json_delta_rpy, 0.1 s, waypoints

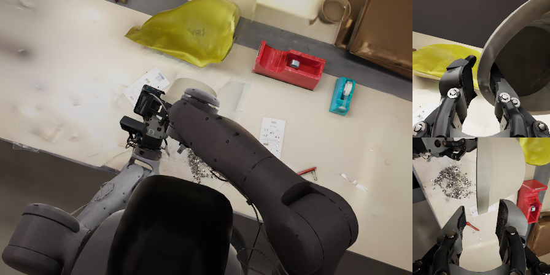R 364 65 331, 20 14 -97, 98 -8 19, 41. L 403 151 195, 97 -1 26, -9 -95 29, 16. Camera 181 -34 1454, 12 4 -99, 30 -95 0

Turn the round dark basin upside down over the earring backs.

{"right": {"position": {"x": 4.9, "y": 2.6, "z": -14.5}, "rotation": {"roll": -0.2, "pitch": -0.3, "yaw": 0.6}, "grip": 0.33}, "left": {"position": {"x": 0.2, "y": -0.3, "z": 0.1}, "rotation": {"roll": 0.1, "pitch": 0.5, "yaw": 0.0}, "grip": 0.00}}
